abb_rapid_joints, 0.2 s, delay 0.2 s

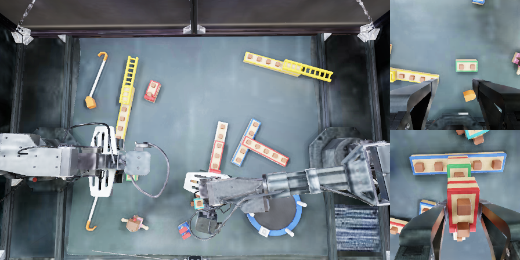R joints 8 15 2 -1 72 -67, -63 -52 100, 1 -2 -100, 23 97 -1, 31. L joints 0 -19 24 0 75 -1, -3 182 204, 0 -17 -99, -100 1 -1, 43. Camera 0 -7 853, 11 1 -99, 0 -100 -1
T_ROB_R: MoveAbsJ [8.5,15.0,2.4,-0.5,71.9,-67.5], vmax, fine, tool0;
T_ROB_R: g_MoveTo 30.7;
T_ROB_L: MoveAbsJ [-0.4,-19.0,24.5,0.2,74.5,-0.7], vmax, fine, tool0;
T_ROB_L: g_MoveTo 43.3;

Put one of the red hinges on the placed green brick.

T_ROB_R: MoveAbsJ [8.7,14.8,2.5,-0.3,71.8,-67.6], vmax, fine, tool0;
T_ROB_R: g_MoveTo 0.0;
T_ROB_L: g_MoveTo 44.3;
